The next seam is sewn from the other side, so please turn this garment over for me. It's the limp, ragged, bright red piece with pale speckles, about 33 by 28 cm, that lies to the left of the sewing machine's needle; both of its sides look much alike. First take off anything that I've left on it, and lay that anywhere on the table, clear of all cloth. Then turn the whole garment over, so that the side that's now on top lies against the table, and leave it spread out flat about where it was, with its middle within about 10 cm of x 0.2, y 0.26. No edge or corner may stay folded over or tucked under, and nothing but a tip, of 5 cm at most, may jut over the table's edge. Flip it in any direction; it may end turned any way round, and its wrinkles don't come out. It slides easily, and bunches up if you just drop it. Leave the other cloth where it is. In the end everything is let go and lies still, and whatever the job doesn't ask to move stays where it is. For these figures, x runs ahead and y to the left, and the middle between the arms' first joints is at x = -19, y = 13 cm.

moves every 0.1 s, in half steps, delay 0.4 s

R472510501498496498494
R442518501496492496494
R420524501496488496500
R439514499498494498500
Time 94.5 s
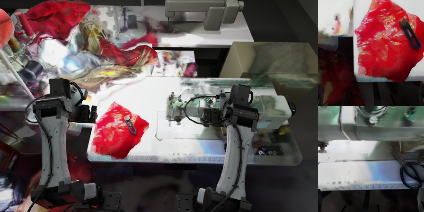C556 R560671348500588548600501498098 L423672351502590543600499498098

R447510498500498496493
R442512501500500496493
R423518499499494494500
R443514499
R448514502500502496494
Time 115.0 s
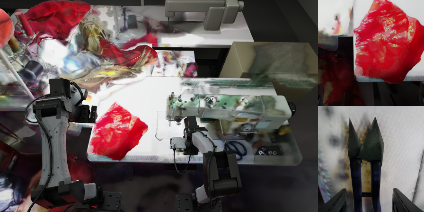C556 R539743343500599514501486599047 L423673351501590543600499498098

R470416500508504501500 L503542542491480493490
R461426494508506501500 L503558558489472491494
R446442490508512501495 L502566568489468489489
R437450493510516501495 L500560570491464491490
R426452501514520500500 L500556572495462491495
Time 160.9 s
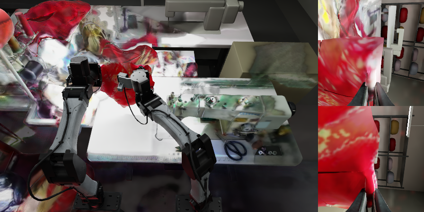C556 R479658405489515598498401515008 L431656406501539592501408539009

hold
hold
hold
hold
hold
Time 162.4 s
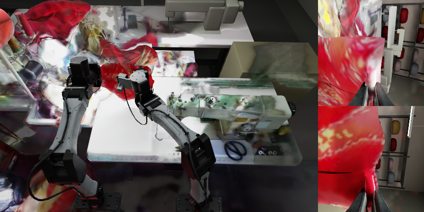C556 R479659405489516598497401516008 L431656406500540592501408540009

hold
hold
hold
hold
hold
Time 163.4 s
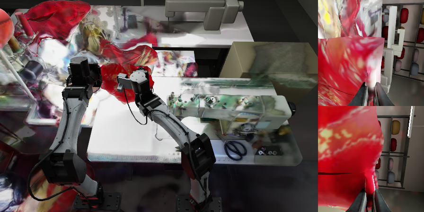C556 R479659405489516598497401516008 L431657406500540592501408540009

hold
hold
hold
hold
hold
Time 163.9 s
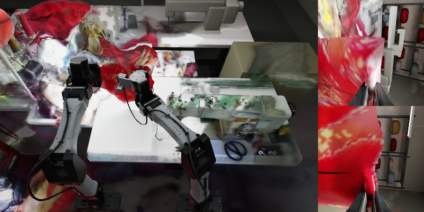C556 R479659405489516598497401516008 L431657406500540592501408540009

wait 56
R499510528 L501506528
R496520555500500498492 L501512556
R497524557 L501512556
R496524567 L501512564
R496514573 L502500568
R498500585 L504486582
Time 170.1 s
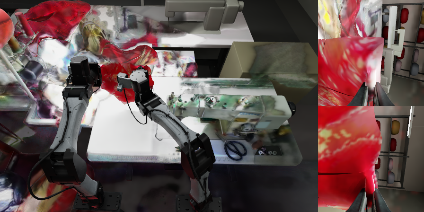C556 R478658409490515598498401515008 L431657409500540592501408540009

R499506563 L505496558
R497540508493496493492 L505532505
R496566464491496491492 L505558457490500501492
R497578440491496493492 L504570431490500501492
R503538443 L503532439
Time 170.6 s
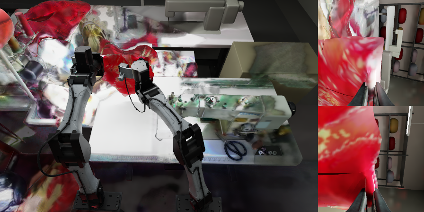C556 R479659424490513599500401513008 L430657425500538593501407538009

R505510439504500504492 L501506441508500501492
R507506437507504505492 L499500442514500500492
R508526429504504504492 L500518432512500501492
R506520445504504504492 L500512448510498501492
R505518441502504504492 L500510448506498501492
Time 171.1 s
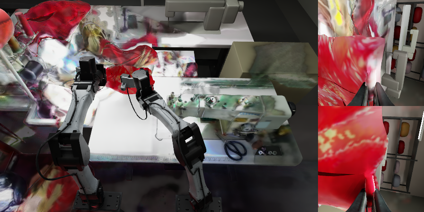C556 R478675416488521597494402521008 L431673415501547588501412547009

R508516433501504506492 L499508440506500501492
R508524414498504504492 L499516420504500502492
R506514431498504504492 L498508434
R506520435498506504492 L499514438502500502492
R510530432498506504492 L501526437502500500492
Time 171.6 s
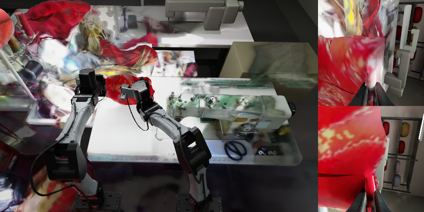C556 R478684405488523597494403522008 L431681404501548588501412548009

R511548420494506503492 L503544425498500500492
R510536434496504502492 L503534439
R511536438496506502492 L501532441498500500492
R513538436496506502492 L501536439498500500492
R511552422494504503492 L499550426496500500492
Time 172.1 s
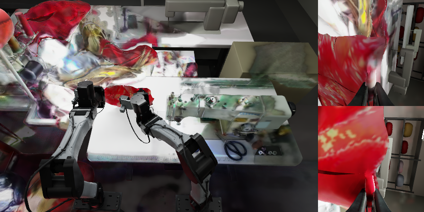C556 R478689393488525596494403525008 L431686392500550587501413550009

R511542436494504503492 L499542440
R513542438492506503492 L501542443496500498492
R515544438492506503492 L503546441496500498492
R515556426490506503492 L504558427492500499492
R515548440492506501492 L503550439492500499492
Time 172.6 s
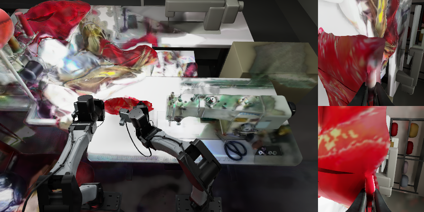C556 R477698381487529595494404529008 L430695380500553585502415553009

R515546440492506503492 L503552439492500499492
R517550438490508503492 L504558435488500497492
R517564425488506501492 L505572421486500498492
R515552438490506501492 L504562435486500498492
R517556440488506499492 L504570433484502498492
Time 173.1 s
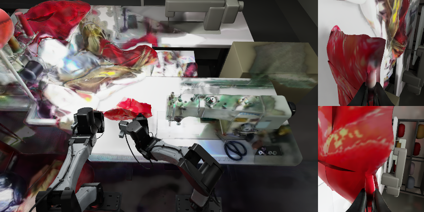C556 R477706371488533593495406533008 L430702370499555583502417555009

R519560437484506500492 L506576429479502496492
R520572427482504498492 L506590417475502497492
R521558441484504498492 L508578431475502497492
R524560445484506498492 L510586430473502497492
R522558451486508500492 L510588432473504495492
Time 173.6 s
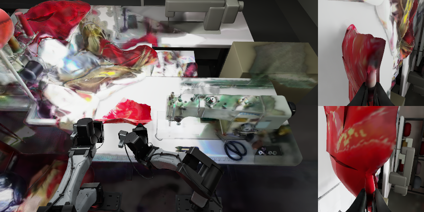C556 R477715360488539591496408538008 L429709360498558582502418558009

R522562449486506500492 L510596428471504495492
R520562451486506500492 L510592432471504495492
R520550465490506497492 L512574446475504497492
R519546472490506497492 L511568452477504497492
R519544474490504497492 L511566456477502497492
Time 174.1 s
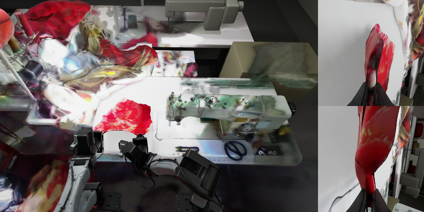C556 R477724351488547588496411546008 L429718350498563578502422563009

R519546472489504495492 L511568454477502497492
R519546472491502495492 L509566457477502497492
R517544472491502495492 L509560459477502495492
R517542472491502495492 L509556461479502496492
R517538474491502495492 L509558459479502496492
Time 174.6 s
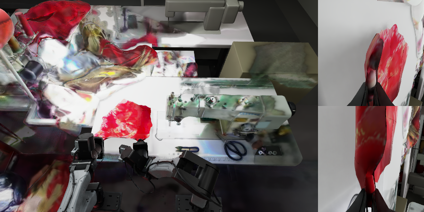C556 R477729347488550586498414550008 L429725346498567574502426568009

R517540474491500495492 L509560459479502496492
R517536476491500495492 L509556461479502496492
R516532478493500495492 L510548465481502496492
R516528482493500495492 L508544467483502496492
R516528482493500495492 L510544467483502496492
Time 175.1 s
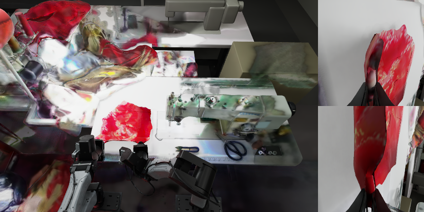C556 R478733345489552584498415553008 L429728344498570571502429570009

R516528482493500495492 L510544467483502496492
R516528482493500495492 L508544467483502496492
R514524484495500495492 L509538471485502496492
R513516492 L506524479490502497492
R510506497 L505514487494500499492
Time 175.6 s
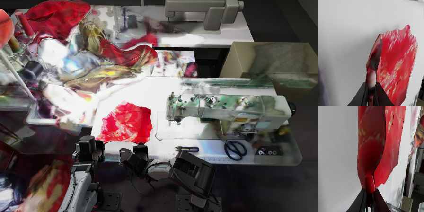C556 R478734344489553584498415553008 L429730343498572570502430572009

R508502501 L503508492
R506500503 L501508494
R506500503 L499506494
R504500502 L500504496
L500504498
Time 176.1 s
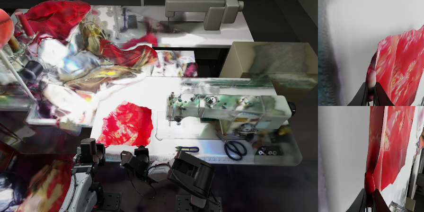C556 R479736342489555583497417555008 L430733340500574567501433574009

hold
R502498502
R502498502
hold
hold
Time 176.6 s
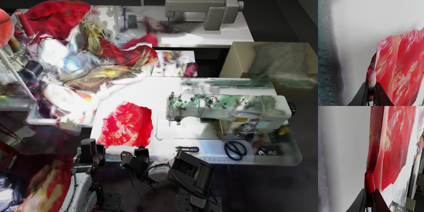C556 R479737342489555583496417555008 L430734340500575566501434575009

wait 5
R502498502500502500527 L500498500500500500526
R502498502500502500527 L500498500500500500526
R500500500500500500519 L498498500500500500519
R492500499 L498496504
R490500499496496504500 L499494506
R490500499496496504500 L501494506
R490500499496496504500 L501492506
R490500499496496504500 L501492506
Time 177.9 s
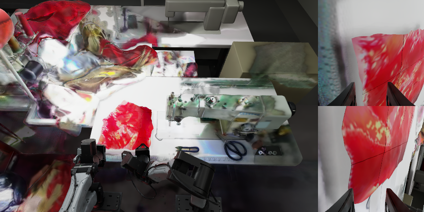C556 R481736342492554584495416554033 L430735339500576565501435576033

R492486483493498505500 L499480494498500500500
R496472466488498503500 L500466482492500501500
R498426468482500504500 L499430478486500502500
R495380474481500506500 L500398482484502502500
R518368486479506509500 L496386486480502502500
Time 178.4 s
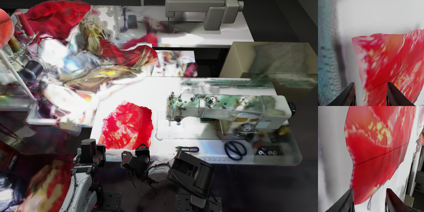C556 R481737341492557582495418556033 L430734338500577564501436577033

R555388486475512507500 L494392487476504503500
R593440483472518501509 L494426485475510509508
R607472483472524501509 L492450485479518512508
R603482482474524505505 L492462485484522516500
R597478483477524511507 L491456491490526517507
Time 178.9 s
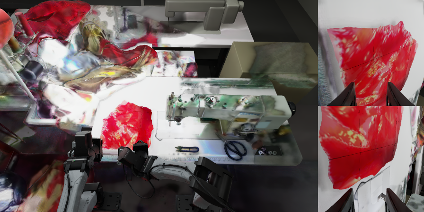C556 R480716340487561578504422562033 L430713340500578563503437578033

R595476485479524512507 L492446503494528519507
R593478485481524512500 L493442507496528519500
R563488485485514508500 L496460502495522513500
R562490483485514508506 L496462502495522513506
R567486484483516510506 L495458505495524513506
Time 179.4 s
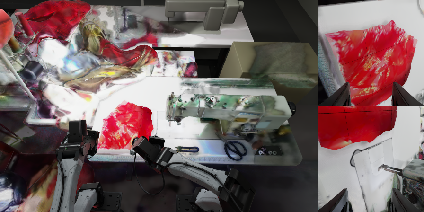C556 R502708340497571570522432570048 L428701341499582557519445581047

R577478487484518514500 L493450509498524514500
R559478487487514512500 L495456507499520512500
R543476487489508511506 L496464502499518510507
R533478490491506509506 L498472500497518508507
R531476492493504509500 L496472502497516508500
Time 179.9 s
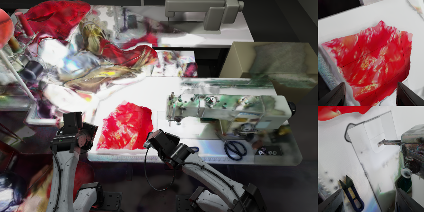C556 R517706339503577563537440571053 L426693344499583556535447578053

R529474493495504509500 L498472504499514506500
R521474493497500506500 L498476502499512506500
R515476494497498506500 L500480500498510504500
R513478494498498504500 L500482500500508504500
R511478495498498504500 L500482500500506502500
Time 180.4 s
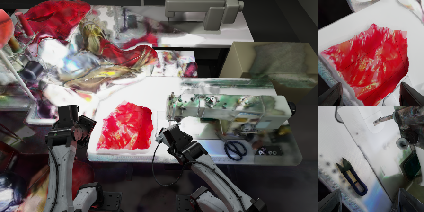C556 R525704338504581559547447570059 L425688346500583556545450574059

R511476495498498504500 L498480500500506502500
R512476497500498504500 L498480502500506502500
R506478497 L498484502
R500480496 L500488500
R498482496502496504500 L502492498
